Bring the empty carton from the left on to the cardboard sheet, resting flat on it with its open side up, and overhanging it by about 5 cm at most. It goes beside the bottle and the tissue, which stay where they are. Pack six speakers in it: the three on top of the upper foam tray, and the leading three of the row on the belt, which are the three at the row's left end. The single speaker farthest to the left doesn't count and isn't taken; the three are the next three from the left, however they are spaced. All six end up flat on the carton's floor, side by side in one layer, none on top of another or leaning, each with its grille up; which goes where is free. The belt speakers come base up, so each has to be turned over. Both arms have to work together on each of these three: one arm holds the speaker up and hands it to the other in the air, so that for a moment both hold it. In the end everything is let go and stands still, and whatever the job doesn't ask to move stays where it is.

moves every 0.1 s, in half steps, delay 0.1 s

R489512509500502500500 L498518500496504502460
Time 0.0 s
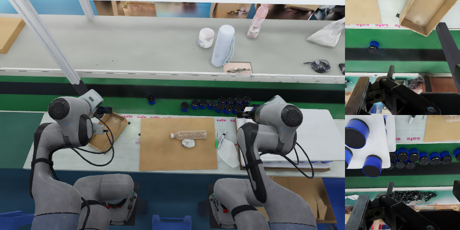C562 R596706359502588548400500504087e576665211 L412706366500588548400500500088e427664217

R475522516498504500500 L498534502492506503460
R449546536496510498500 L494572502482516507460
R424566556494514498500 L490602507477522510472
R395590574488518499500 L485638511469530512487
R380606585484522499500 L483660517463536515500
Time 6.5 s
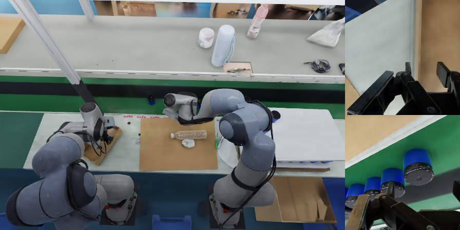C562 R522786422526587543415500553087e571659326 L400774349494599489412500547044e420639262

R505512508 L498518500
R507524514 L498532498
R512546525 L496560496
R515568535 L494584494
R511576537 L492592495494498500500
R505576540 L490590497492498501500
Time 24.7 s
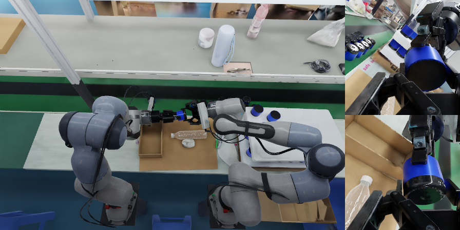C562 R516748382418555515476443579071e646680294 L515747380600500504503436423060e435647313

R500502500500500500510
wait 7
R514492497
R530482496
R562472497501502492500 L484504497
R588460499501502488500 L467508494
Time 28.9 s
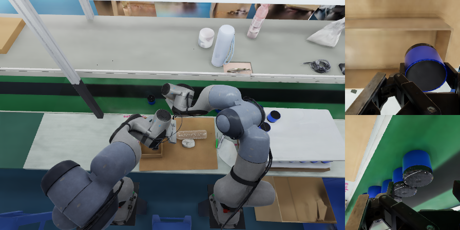C562 R538787429550582526452501588087e570669335 L473772347479598499501499400059e438640262

R504496498 L507504508
R502496498 L504504506
R502498498 L502504502
R500498496
R500500496
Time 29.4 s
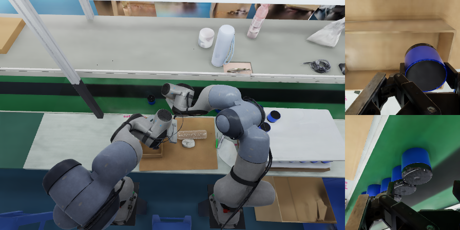C562 R538786429551582527453500588087e570668335 L474772348479598500500500400059e439640262

R500502494
R502502494
R502502496
hold
hold
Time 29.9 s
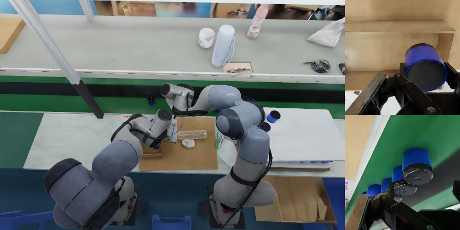C562 R538787429551582527453500588087e570668335 L474772348479598500500500400059e439640263

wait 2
R506512504 L504516504
R513524507 L509532507
R525544514 L512556503
R534560522 L512578497
R532566524 L511590487
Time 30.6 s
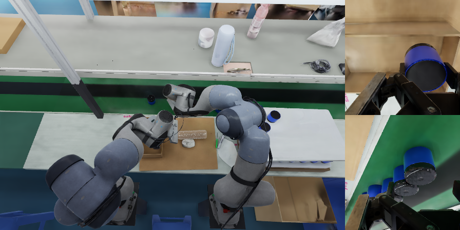C562 R541788429551582527453500588087e571668335 L475775349478598502500502400059e440640267

R524568522 L508594479
R514560521 L504578478
R507548519 L503562480
R499534520 L499546484
R494524521 L497536486
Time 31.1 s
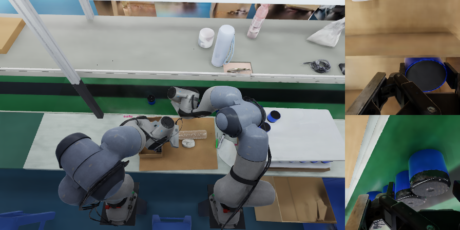C562 R547797430551582527452501588087e572672337 L477789347479598500500500400059e441639283

R491518519 L497524488
R489516519 L497516488
R489516517 L495510490
R489516517 L493506492
R491516515498500500488 L493504492
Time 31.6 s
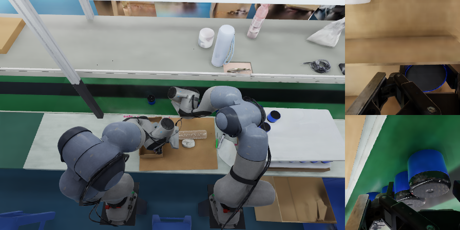C562 R547798431551582527453500588087e572672338 L477792347479598500500500400059e440640288

R493514511498500500488 L493504492
R494508506498500500488 L493504492
L494504494
R502494498 L496502498
R504492496
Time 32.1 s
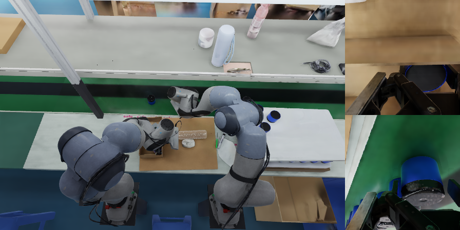C562 R546800433550582527453500588075e571676340 L477793346479598500500500400059e440640288

R504492496
R504494496
R504494496
R504494498
R504494498500500500460 L500498500502500500514
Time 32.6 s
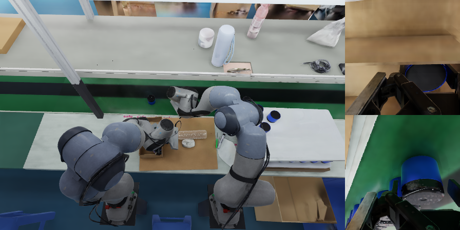C562 R546800433551582527453501588075e571676340 L476793346479598500500500400059e440640288

R504494498500500500460 L500498500502500500507
R504496498500500500460 L500498500500500502507
R504496496500500500460
R504498496500500500460
R504498496500500500460
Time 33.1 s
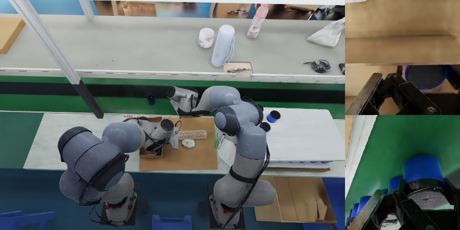C562 R546800433551582527453501588059e571675340 L477793346479598500500500400066e440640288

R504498496
R502498496
R502500496
hold
hold
hold
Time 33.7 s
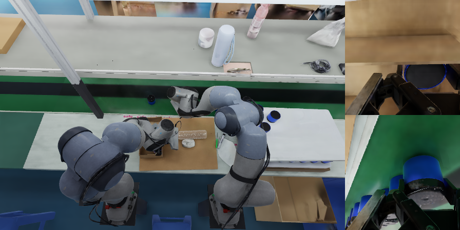C562 R546799433551582527452501588059e571675340 L476793345479598500500500400066e440640288

R500484500 L500482502
R500466500 L498466500
R497434484 L498446500
R493408464 L498428500
R485414429504498524490 L496414500506504498500
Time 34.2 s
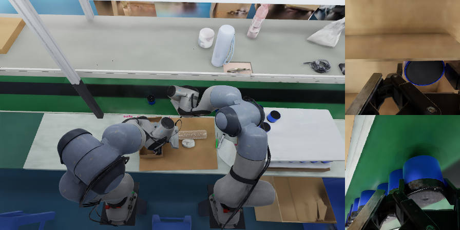C562 R546795433551581528452500588059e572671337 L476790346478598497502498400066e440640284

R483428401511494541490 L496408500506504498500
R483446383518488559490 L496408500507500485500
R494458372521488567490 L498410500506494473500
R492456366517488571490 L502412502507486453522
R482446369515488571490 L500416504507480437522
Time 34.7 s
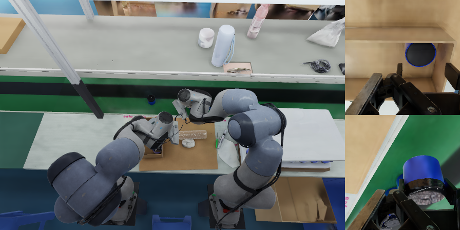C562 R541784419521590538448477583059e579654320 L477775347484599499505500400067e439640265

R472438390509488564490 L503422510507476427521
R464438414504490554490 L507424516506476423509
R472448450503494534490 L507448512506484445500
R476456474504494524490 L516456521504482444500
R481464491503498518490 L517474515503488460500
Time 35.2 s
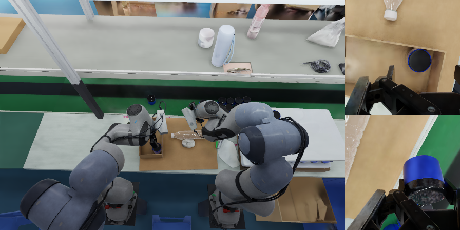C562 R537777399484590540454458578059e582644302 L478762350522597500520496402088e428642252

R478460496502496522490 L524472526500484450500
R482462505503498520490 L517480519501488462500
R466448499500494532490 L522480532498484450500
R460446505501494534490 L518490525499488462500
R442424498498490548490 L523490536496486450500
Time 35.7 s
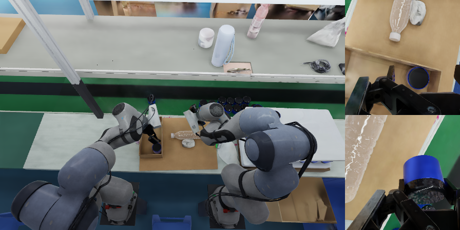C562 R536774393478590538454456577059e589643297 L482756354546589502526488404088e423642253

R425396490491486565490 L530492548490482441500e493480589
R410372479486482581490 L537492561485480429500e499476620
R404354473485482591490 L536494576480480425500
R404342471485482597490 L535498588478480425500
R418356476488486587490 L535502594476482426500
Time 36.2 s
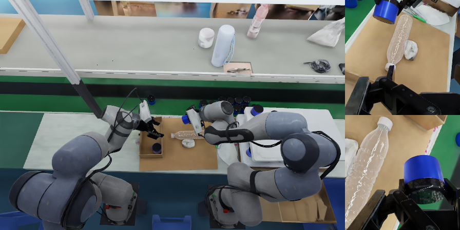C562 R526765385451583527461452578059e617653296 L489750359578563502527469409088e421640264

R433374483491490573490 L533506598477482428500
R456404499496494552490 L531512598475484430500
R477432512499500534490 L530516600475486430500
R490452523501502520490 L523520595477488438500
R498462526501504514490 L515526589482488445500
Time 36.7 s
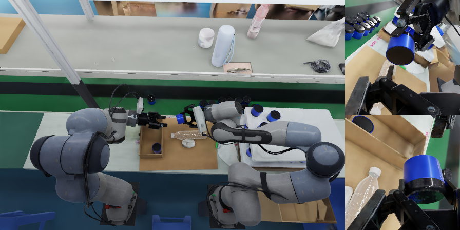C562 R516752379426565518471445579059e642674294 L497744370598518500510443419088e426640293

R500466528501504510490 L503532570489488467500
R500466528501504510490 L494532553497488484500
R500466528503504510490 L489526539502488496500
R500470522503502508490 L486516529504488500500
R499480514502502506490 L484512525504488500500
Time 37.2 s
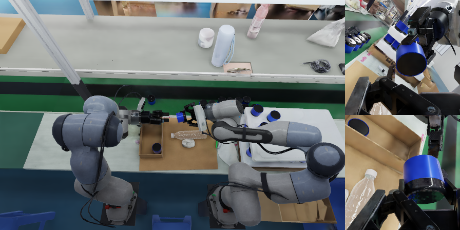C562 R516750381424562519474444579059e643675294 L500746377600499499498435424088e431646313

R498490506 L484514523504488500500
L485516517502490500500
L489518511502492502500
R500504498 L494518504
R500504498 L500514500
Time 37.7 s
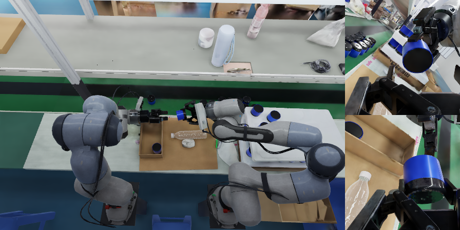C562 R516747382423560520476443579059e644677294 L498746380600498503502437423088e431647313

R500504498 L502508498
R500504498e502502500 L502502498
R500504498e502502500
R500504498 L504498498
R500504498 L504498498
R500504498 L504496498
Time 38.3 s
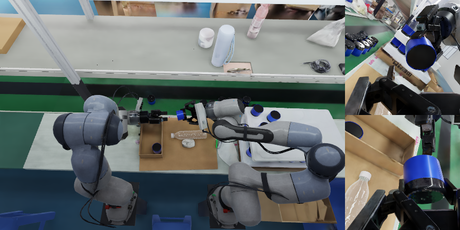C562 R516747382423560520476443579059e644677294 L498748380600499504503437423088e431647314

R500504498 L504496498
L504496498
L502496498
L502496500
L500496500
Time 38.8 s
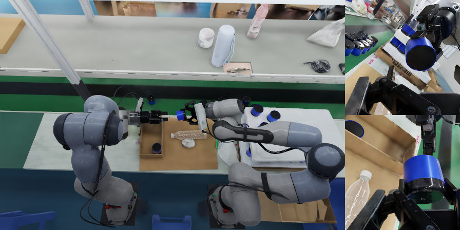C562 R516748382423561520475443578059e645677294 L498748380600499504503437423088e431647314

L500496500
L500496500
L500496500
L500496500
L500496500
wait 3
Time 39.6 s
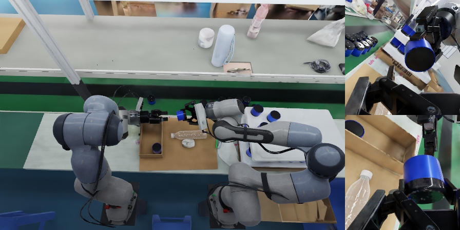C562 R516748382423561520476443579059e645677294 L498747380600499504503437422088e431647314

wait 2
L514500499
L528500498
L554500498
L574498498
L574498498
L566498501
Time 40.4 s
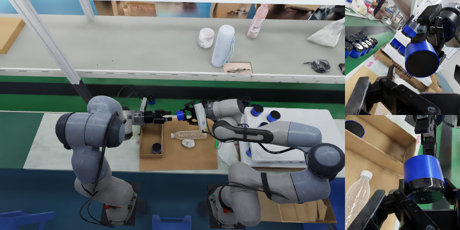C562 R516748382423561520475443579059e645677294 L506747380600499505503437423088e433647313

L548498504
L535498509
L521498510
L511498511
L507500512498500500488
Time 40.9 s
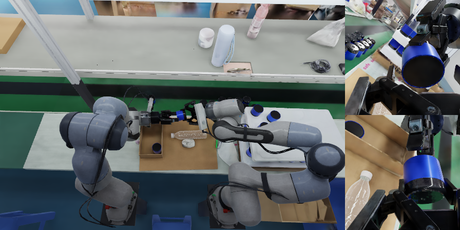C562 R516748382423561520476443579059e645678294 L514747379600499505503437422088e436647313

L505500512498500500488
L505500510498502500489
L505500508
L502500506
L502504504
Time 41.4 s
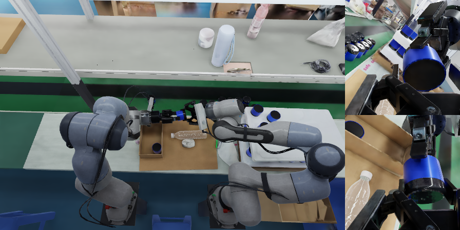C562 R516748382423561520476443579059e645678294 L515747380600499505503437423076e436647313

L500506502
L498506500
L498508500
L498508500
L498508500500500500460
L498506500500500500460
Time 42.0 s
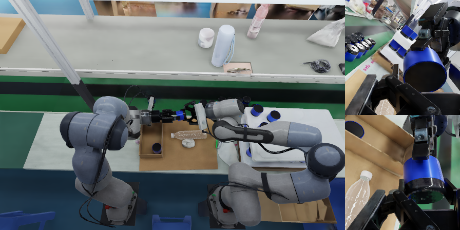C562 R516748382423561520476443579059e645678294 L515747380600500504503436423076e436647313

L498504500500500498460
L498502500502500498460
L498500500502500498460
L498500500502500498460
hold
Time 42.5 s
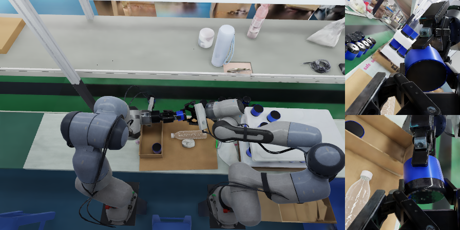C562 R516748382423561520476444579059e645678294 L515747380600500504503436423059e436647313

hold
hold
hold
hold
hold
hold
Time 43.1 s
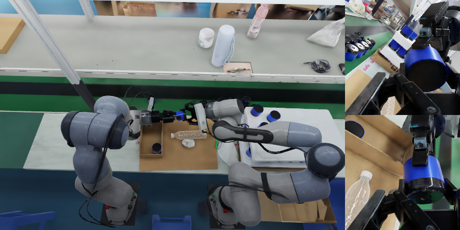C562 R516748382423561520476443579059e645678294 L515747381600499504503436423059e436647314

hold
R502500502500500500528
R502500502500500500528
R502500500500500500528
R502500500498500500522
R502502498498498500510 L502496498
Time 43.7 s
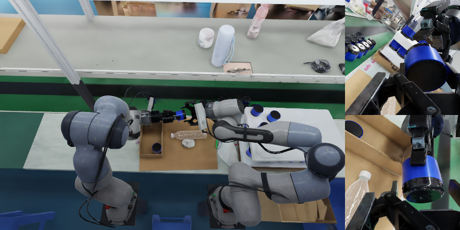C562 R516748382423560520476443579082e645678294 L514748381600499505503437423059e436648314

L504494498
R502502496 L504494498
R502504496 L504494498
R502504498 L504494498
L504494498
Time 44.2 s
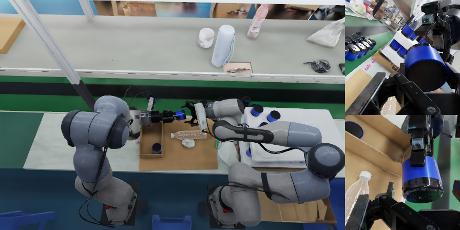C562 R516748382423560520476443579087e645678294 L514748381600499505503437423059e436648314

L502494496
L502496496
R512492495500500500490 L483498493
R525482492500500500490 L467502490
R555466490502502496490 L441508486503500508490
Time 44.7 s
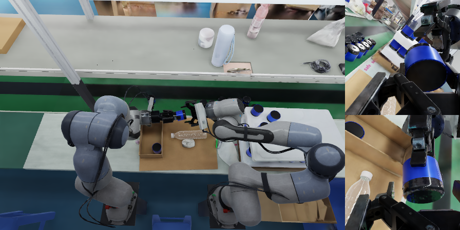C562 R516748382423561519475444579082e645679293 L514748381600499504503437423059e436647314

R581450488503502492500 L416512482505500514490
R591482511508508473500 L412510480513500535490
R589520532511510455500 L418506480520500553490
R570564551513512437500 L432498477527502568490
R557596566512512421500 L440486470527504572490
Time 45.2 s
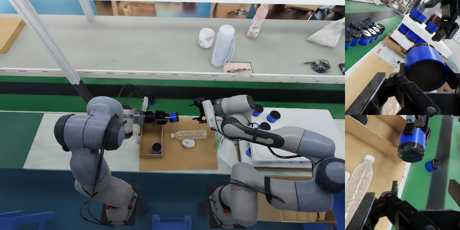C562 R529743384429567523472444578077e646676283 L502754380598518502512443419059e432645308

R552612578511516411500 L445484464526506574490
R551614590513516405500 L449488460526508574490
R549608595515516405500 L449496460524512574490
R554604600515514407500 L449502462521514573490
R553582592516512421500 L447506466519516573490
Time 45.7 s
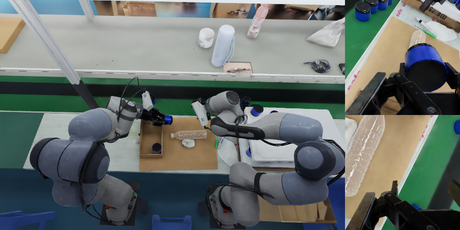C562 R537761393466590527454459579077e620653291 L492754376578563502527469409059e426638285

R546544579518510441500e276444533 L462504475514510549490
R540516573519508452500 L462504477514512549490
R532498558516508467500 L468506480509506533490
R539514559511508461500 L460512479507510546490
R534514550510506467500 L469508484504506532490
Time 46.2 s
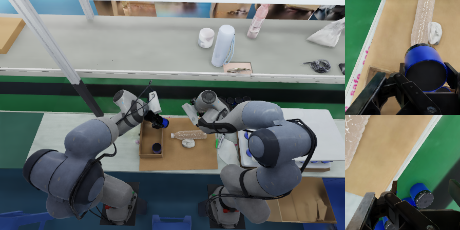C562 R543773403498595531445473579077e589644302 L486755372551586502525487404059e425638274

R537530561507508457500 L461512483507510544490
R532542580504508448500 L457518483508516554490
R532554600503510438500 L452524481507522568490
R518558613502510446500 L459528483505524572490
R511558622503510454500 L465532485501526572490
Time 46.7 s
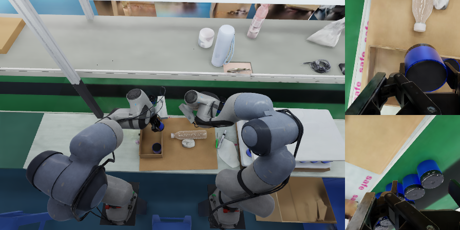C562 R552779412533589532442492581077e586651314 L479760369519598502515499401059e428638272

R510548608502506472500e474586604 L471544492497522566490
R511534593503504486500e479564572 L476558498492520559490
R509510568506502496500 L486566505491512539490
R509488545508500495500 L495568508490504521490
R506476530508498495500 L497552510491500509490
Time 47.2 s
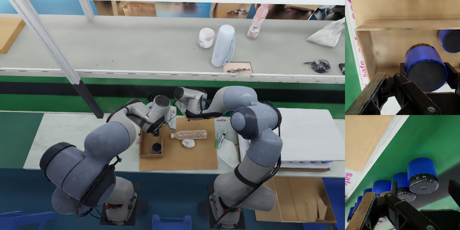C562 R553790425546584528445502584077e584665332 L475767366481598503500503400059e434638277

R504472522508496495500 L495532512494498504490
R501474518506496496500 L497514514
R501474518506496496500 L499506512
R503478514506496496500 L501504510
R505482510504498496500 L501504508
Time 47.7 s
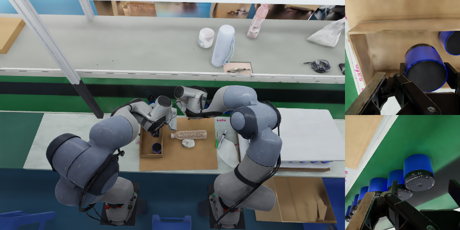C562 R553789428547583530445501583077e583666333 L474772366479598500499500400059e435639284

R506486504 L500506506
R504492500 L500506504
R504496498 L500506502
R502500496 L500504502
R502502494
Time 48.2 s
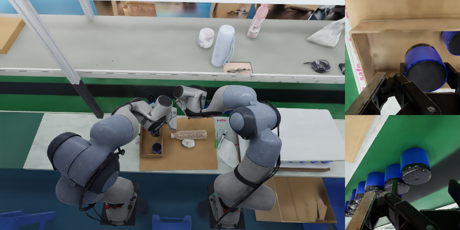C562 R553786429548582532444501583077e583665332 L474772367479598501500501400059e436639285

R500504494
R500504494
R500502494
R500502496
R500502496
hold
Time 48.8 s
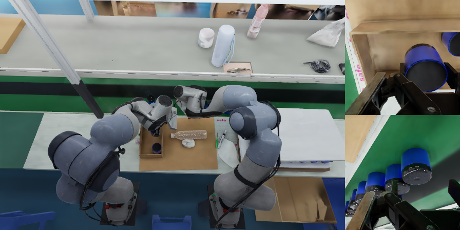C562 R554787429548582532444501583077e583665332 L474773367479598500500500400059e436639286

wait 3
R508510503 L504514500
R515520507 L510530503500498500490
R527542514 L514556501
R534560524 L518578499
R528568528 L518594493
R520570531502498506500 L515600487
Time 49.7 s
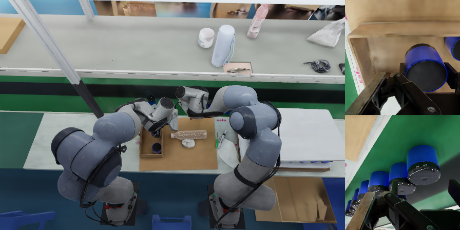C562 R559790429550581530445503583077e583666333 L475778368477597501501502400060e437640290

R508560531502498506500 L511586485
R503550534504498506500 L507568485
R498540528504500506500 L503550490
R496534522504500506500 L499538492
R492528521504502506500 L500526496
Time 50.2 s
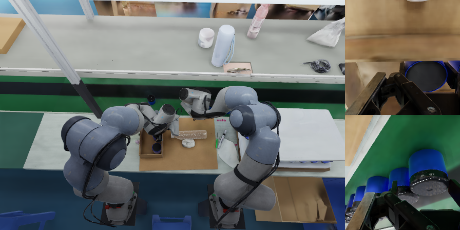C562 R563796431549581531443503582077e585669336 L477790365477597500501500400060e439643301

R490520521504502506500 L500518496
R488518521504500506500 L500514496
R488518521504500506500 L500512496
R489518517502500504490 L500512496
R493516513502502504490 L500512496
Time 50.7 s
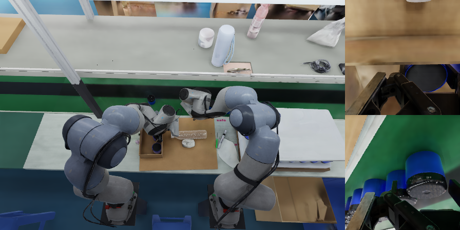C562 R562798432548582532443502582077e585671337 L477792365477597500501500400060e439643303

R495510508500502502490 L498510496
R496502504 L498508496
R498496500 L498504498
R498492498
R500492496
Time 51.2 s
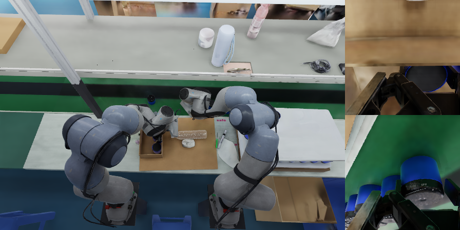C562 R561800434547582531444500583067e586673338 L476793365479598500501500400060e439643303

R502492496
R504494496
R506494496
R506494496500500498460 L500498502500500500514
R506494496500500498460 L500498502500500500507
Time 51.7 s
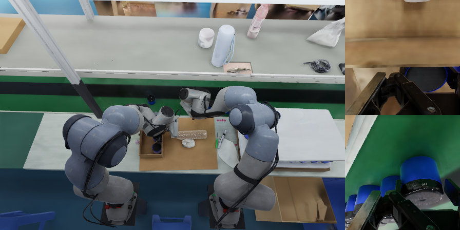C562 R561800434547582532444500583067e586673338 L477793365479598500501500400060e439643303

R504494496500500498460 L500498502500500500507
R504494496500498498460
R504494496500498498460
R502496496500498500460
R502496496
